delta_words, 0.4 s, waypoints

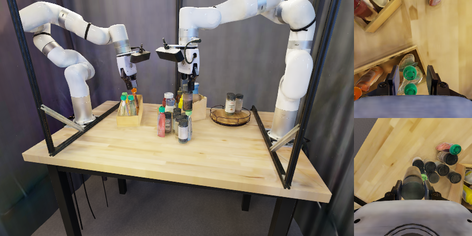R 47 225 877, 0 100 -2, -49 2 87, 41. L -237 276 1082, 18 98 -6, -30 0 -95, 43. Camera 502, 0 39 92, 100 0 0

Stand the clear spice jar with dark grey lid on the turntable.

R right 100 up 10 away 80 tipaway 1 cw 21 close 41 L right 60 down 10 near 50 tipaway 1 ccw 24 tipleft 4 open 1
